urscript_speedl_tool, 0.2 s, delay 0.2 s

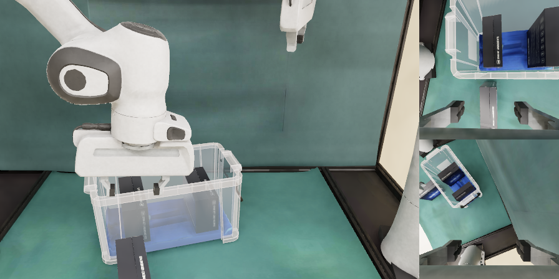R 188 153 834, 1 100 0, 37 -1 93, 78. L -136 369 581, -13 99 -1, 96 13 24, 69. Camera 563, 0 42 91, 100 0 0

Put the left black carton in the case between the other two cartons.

speedl(in_tool([0.000, 0.000, 0.000, 0.00, 0.00, 0.00]), a=5) # right
rq_move(0) # right
speedl(in_tool([-0.099, -0.013, 0.085, -0.13, 0.00, 0.00]), a=5) # left
rq_move(28) # left
